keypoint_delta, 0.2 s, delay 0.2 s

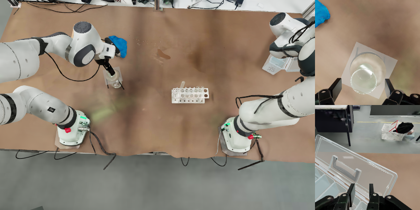R 865 854 636, 78 62 -6, -3 -6 -100, 30. L -276 892 518, 4 100 3, 64 -1 -77, 76. Camera 1080, 2 95 32, 100 -2 0

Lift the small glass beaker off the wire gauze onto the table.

R489494498494507504498505504 L502513500498500505504500497
